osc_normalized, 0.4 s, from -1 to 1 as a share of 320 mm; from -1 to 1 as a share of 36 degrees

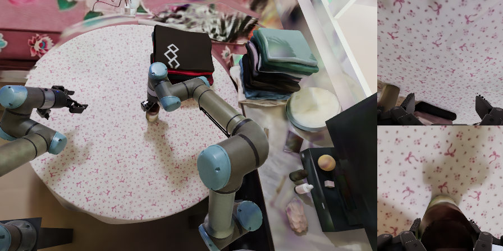R 562 -98 72, -1 0 -100, -54 84 0, 69. L 554 235 153, 43 -49 -76, 76 65 1, 87. Camera -8 2 1128, 39 -24 -89, -10 -97 21

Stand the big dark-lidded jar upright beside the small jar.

[-0.026, -0.050, 0.180, -0.001, 0.002, 0.004, 0.35, 0.000, 0.000, 0.000, 0.000, 0.000, 0.000, -1.00]
